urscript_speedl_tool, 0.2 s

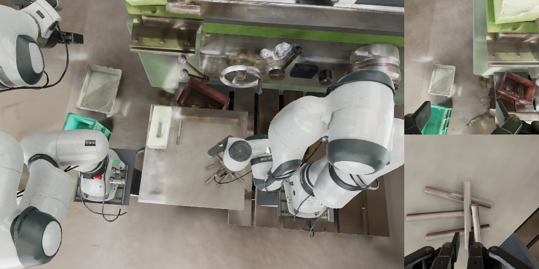R 130 1170 156, 1 100 -2, 81 1 59, 17. L -434 779 528, 4 88 48, 100 0 -8, 89. Camera 1242, 1 97 26, 100 -1 0

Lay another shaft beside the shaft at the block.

speedl(in_tool([-0.001, -0.002, 0.001, 0.02, -0.01, 0.00]), a=5) # right
rq_move(207) # right
speedl(in_tool([0.000, 0.000, 0.000, 0.00, 0.00, 0.00]), a=5) # left
rq_move(1) # left
